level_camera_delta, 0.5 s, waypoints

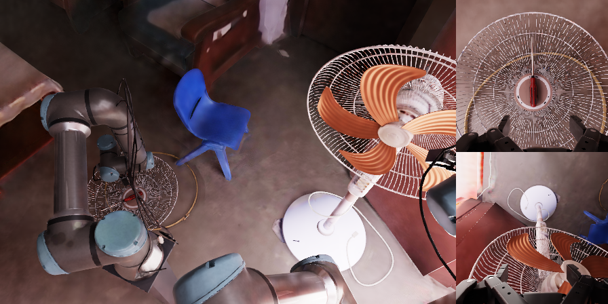R 480 604 346, 19 87 45, -92 0 40, 88. L -516 1450 786, 0 100 0, -46 0 89, 88. Camera 1676, 0 84 54, 100 0 0

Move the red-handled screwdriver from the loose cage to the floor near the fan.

L497512492500501500500
